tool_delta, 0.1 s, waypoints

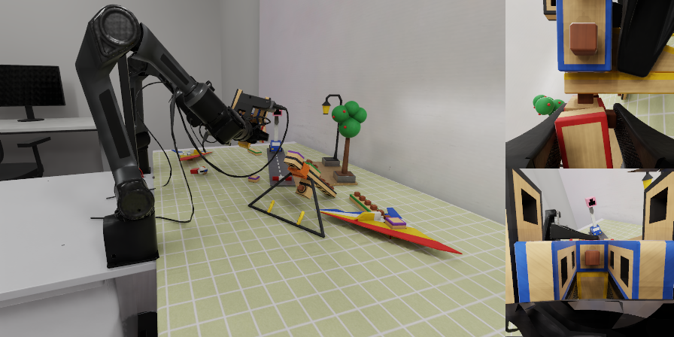R -13 126 812, 18 20 96, 95 24 -22, 31. L 2 125 870, 87 11 -47, -32 87 -38, 42. Camera 319, 0 28 96, 100 -1 0

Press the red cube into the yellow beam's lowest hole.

R500500500499500500469 L487503498500496499458
